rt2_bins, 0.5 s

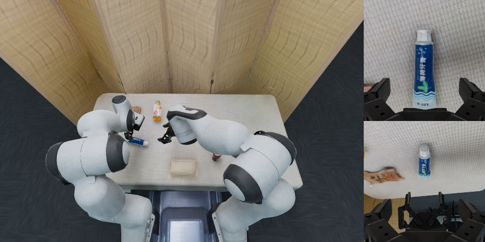R 411 112 224, 22 73 -65, -96 29 0, 85. L 466 295 139, 0 0 -100, -96 29 0, 85. Camera -133 -10 1147, 56 0 -83, -2 -100 -2

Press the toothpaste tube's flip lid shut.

1 128 128 128 128 128 128 0 128 128 128 128 128 128 0
